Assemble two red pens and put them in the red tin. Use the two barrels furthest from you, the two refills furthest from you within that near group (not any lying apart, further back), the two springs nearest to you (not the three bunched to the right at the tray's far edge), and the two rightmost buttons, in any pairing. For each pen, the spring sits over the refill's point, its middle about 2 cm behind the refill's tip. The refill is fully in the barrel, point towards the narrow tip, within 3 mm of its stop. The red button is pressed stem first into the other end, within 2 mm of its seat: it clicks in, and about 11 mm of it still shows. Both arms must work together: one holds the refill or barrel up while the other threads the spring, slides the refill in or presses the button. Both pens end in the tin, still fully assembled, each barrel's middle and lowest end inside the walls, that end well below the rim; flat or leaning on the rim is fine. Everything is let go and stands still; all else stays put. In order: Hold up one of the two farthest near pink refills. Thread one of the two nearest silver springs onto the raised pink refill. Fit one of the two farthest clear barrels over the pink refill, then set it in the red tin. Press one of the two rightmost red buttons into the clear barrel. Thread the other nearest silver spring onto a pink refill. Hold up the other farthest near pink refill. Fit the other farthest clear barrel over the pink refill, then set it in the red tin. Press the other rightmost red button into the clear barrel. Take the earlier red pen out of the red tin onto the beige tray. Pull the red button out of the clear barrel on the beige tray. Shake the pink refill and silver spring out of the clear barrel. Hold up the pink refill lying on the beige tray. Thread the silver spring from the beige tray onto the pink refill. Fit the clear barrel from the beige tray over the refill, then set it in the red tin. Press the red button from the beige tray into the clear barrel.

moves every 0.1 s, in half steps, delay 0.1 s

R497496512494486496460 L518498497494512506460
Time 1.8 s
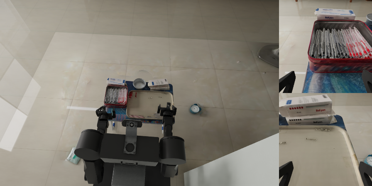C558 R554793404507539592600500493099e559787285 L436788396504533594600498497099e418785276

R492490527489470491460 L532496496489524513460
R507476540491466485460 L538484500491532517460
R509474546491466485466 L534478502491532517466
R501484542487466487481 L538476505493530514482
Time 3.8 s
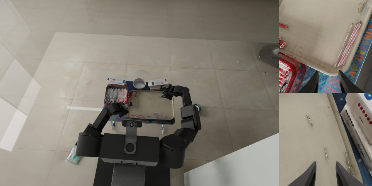C558 R547796429448583521528493596029e589745351 L479790389548583528532513406029e399775329

R494526530481470489500 L513530515487528521500
R501512520488486493500 L515532513485524519500
R507500510494500494500 L519526513487520513500e505458570
R506508498e506488502 L523518511491516509500e502456566
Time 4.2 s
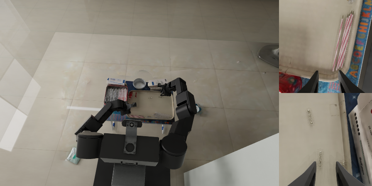C558 R545797434450586508514499599029e582731365 L483795390542590511511507401029e398768342

R510510495 L505510512497510508500
R520506497498502494500 L495512510494506506500
R522502501 L498514506494506506500e492466537
R512498501 L503510512495508508500e495458546
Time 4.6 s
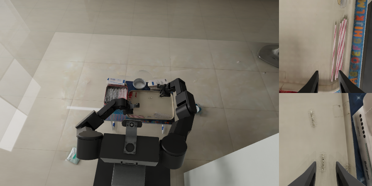C558 R545800432451587506513501599029e581731366 L487798389540592504503503400029e400763351

R508500501 L495506516497510510500
Re506484504 L497512516497506508500
Re504482504 L504512506494506506500e504470534
R510498501 L507504508e502472528
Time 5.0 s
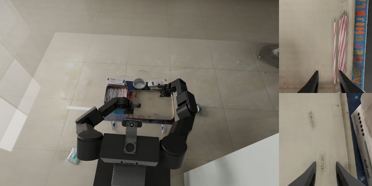C558 R545800432450586506514501599029e582730366 L487800389535594498496500400029e400758357

R502494504 L497494514
R498496502 L495498510
R496498502 L495500508
R498496502 L495500508
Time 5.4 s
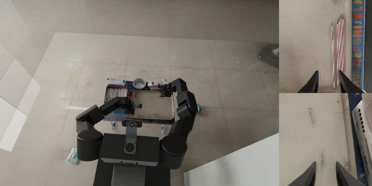C558 R546800432451587506514501599029e582729366 L488799390535594499494501400029e401756359

L495500508
L494500506
L496498506
L496498504
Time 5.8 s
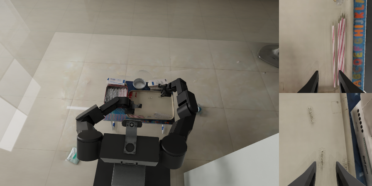C558 R546799432451587507514501599029e582729366 L487800390534594498495500400029e401756359

L498498504
L498498504
L498496504
L498498502
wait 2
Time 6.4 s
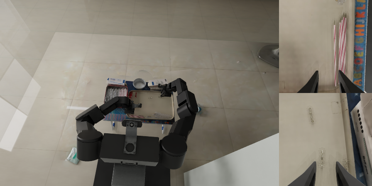C558 R546799432451587507514501599029e582729366 L487799391534594499495500400029e401755359

hold
R498508498500500500495 L502510498500500500495
R498514494500500500495 L504518496500500500495
R497520490500500500494 L503524492500500500494
R497516490 L503520488e498492506
R497520486 L505522484e499490508
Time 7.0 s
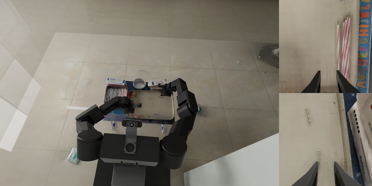C558 R546799434451587509515499599022e583729366 L488801392537593500497501400021e400755359

R495524484e500502498 L497522486498504506500
R495528482e500502498 L502516494
R505528482496496496500 L505520492
R501518488 L505520490
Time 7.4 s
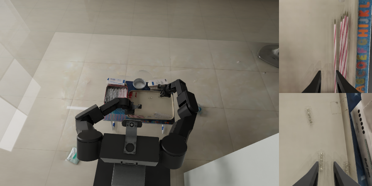C558 R545802432449586508515499599022e583728366 L487804391535594499497501400021e400754360

R501516492 L507514488
R497510492 L507512488
R499512492 L505512488
R498510494 L505512488
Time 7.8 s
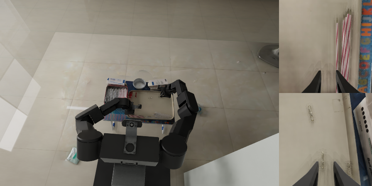C558 R546802432450586508515499599022e583728366 L487804391535594500497501400021e400755360

R498510494 L505512488
R498510494 L505512488
R498510494 L505508490
R498510494 L505506492
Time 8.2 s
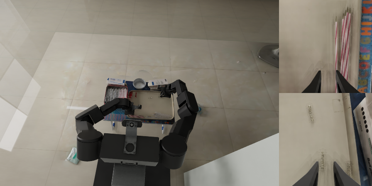C558 R546802432450586508514500599022e583729366 L487805390534594499496500400021e400755360

R498506496 L506502496
L506500498
L504500498
hold
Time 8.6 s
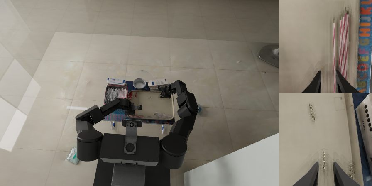C558 R546803431450586507515500599022e583729366 L488805390534594499496500400021e401755360

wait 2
R498506496 L500502500
R496512494 L500504500
R493516490 L500504500
R494512494 L500506500
R496508498 L500508500
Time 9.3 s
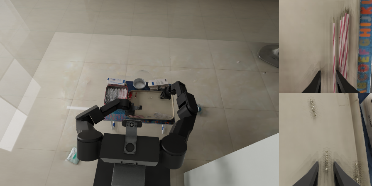C558 R546806430450586507516501599022e583730365 L488806390534594499496500400021e401755360

R496508500 L500508498
R496510500 L500512498
R494510500 L500510498
R494510498 L498510498e498494504
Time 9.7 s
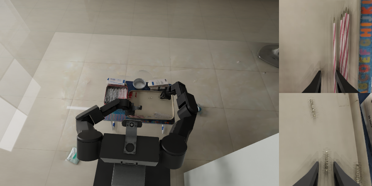C558 R546806430448585508515500599022e583730365 L488806390534594499495501400021e401755360

R494508498 L500512498e498496504
R494508498 L496510496
R492508499 L494512496
R494508498 L494512496
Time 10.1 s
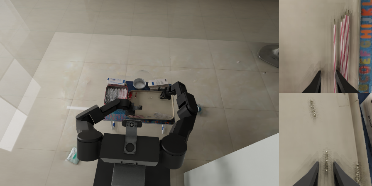C558 R546806430449585508515500599022e583730365 L488806390535594499495501400021e401755360

R494508498 L494510496
R494508498 L496510496
R494508498 L494510496
R494508498 L494510496
R494508498 L494510496
R494508498 L494510496
R494508498 L494512496
R494508498 L494506496
R494508498 L494504496
R494508498 L494504496498498502495
R494510498 L496504498498500500495
R494508498 L494504498500500500490
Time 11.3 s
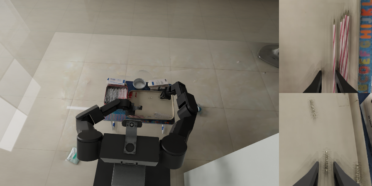C558 R546806430449585508515500599021e583730365 L488806390535594499495501400017e401755360

R494508498 L492504501500498502493
R492508499 L492504501
R494508498
R494508498
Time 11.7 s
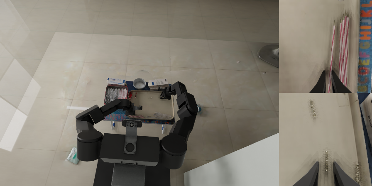C558 R546806430449585508515500599021e582730365 L489806390535594499496501400008e401755360

R494508498
R494506498
R494504498
R492504501500498496495 L498502498498500500495
R492504499500498498495 L498502498498500500495
R494504498500498498490
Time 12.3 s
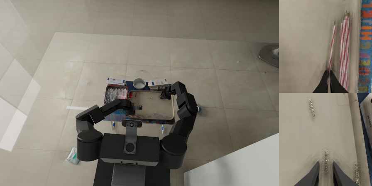C558 R546806431450586508516500599017e582730365 L489806390535594500496501400001e401755360

R494504496500498500491
R492504497500498500493
R492504497500498500495
R494506494500498500495
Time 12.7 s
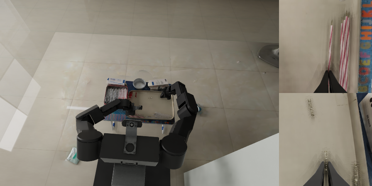C558 R546806431450586508516499599005e582730365 L489806390535594500496501400001e401755360

R494506494
R496506494
R496504494
R496506494498500500505
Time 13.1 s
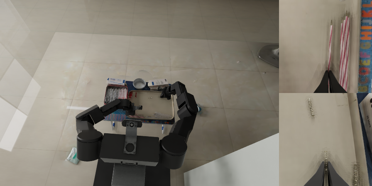C558 R546806431450586508515499599005e582730365 L489806390535594500496501400001e401755360

R498506494
R500506496
R500506496
R500506496
R500506496
R500506496
R500506496
R500506496
R500506496
R498506496
R498504496
R498504496
R500506496
R500488496 L498484500
R498470496 L498468500
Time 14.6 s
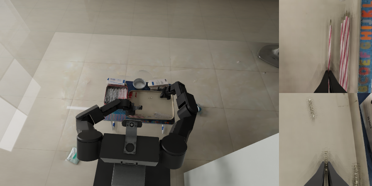C558 R545806430451587507515500599005e584731364 L488806389534594498496499400001e401754360

R494456498512496501500 L504446528504490498500
R496446502526492502500 L510430553506478496500
R504448502524492504500 L514430559508480493500
R498450504524492502500 L521446571508482493500e512464535
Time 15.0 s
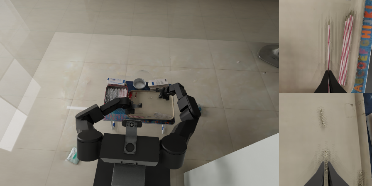C558 R543803427451586511509493599005e588735359 L487800394532595501507498400001e401752362

R491450509528492502500 L525464577506480494500e523464541
R490452501526490502500 L521474583506482498500
R490460495530490500500 L517482551504490498500
R482460493536490500500 L514484523
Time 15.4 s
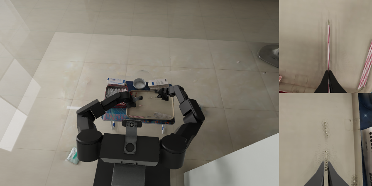C558 R538798426449583523504476597005e594737353 L489798405532595505518499402001e403748367

R467464480536486502500e535506460 L511480513
R463470478538484502500e530506464 L513478513
R466474478538484498500 L513478513e501478516
R464480474534484500500 L513478513504498496500e501474518
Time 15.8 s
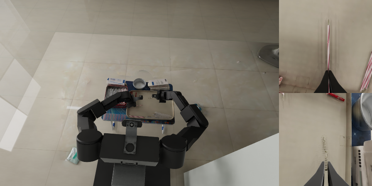C558 R530795423445574539496452587005e599741346 L490798405533594506519499402001e404748367

R462480474534484500500 L505482512
R466478478534486500500 L502492504
R485480489522492501500
R491486491514496499500
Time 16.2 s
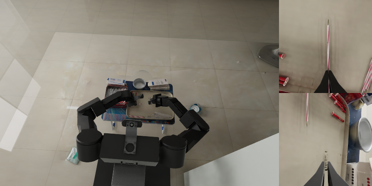C558 R521795417439565546489436576005e600745341 L490796407533594507518501402001e404746369

R496484500516498497500
R492486495514496499500 Le497484508
R498490498510496499500 Le497482508
R502490502506500498500 L492498505
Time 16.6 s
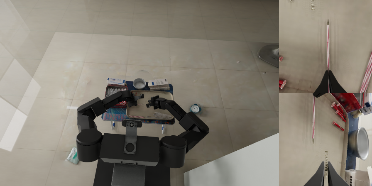C558 R517795414438561549487430570005e600747339 L492796406534594506518500402001e404745370

R504488506506502498500 L492500505
R498486504 L496500502
R498490504
R496490504
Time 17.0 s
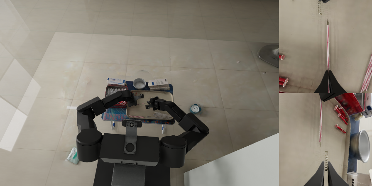C558 R516796413438561550487430570005e600748338 L491796406534594507519501402001e404744370

R498488506
R499486508
R501484512
R501482514
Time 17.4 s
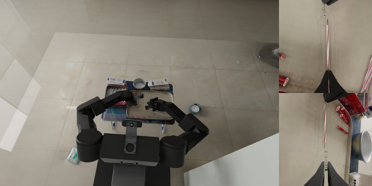C558 R516797412439561550486430570005e600748338 L491796406534594507519501402001e404743370

R501482512
R501484512
R501486510
R501490508
R501492508
R500492506
R500492506
R500496504
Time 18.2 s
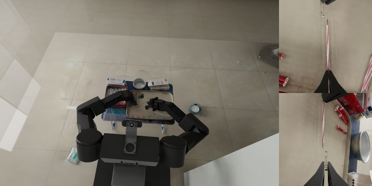C558 R516796413439561550486429569005e600748338 L491796406534594507519501402001e404743370

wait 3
R498500498
R498500494
R495500490
R495502488
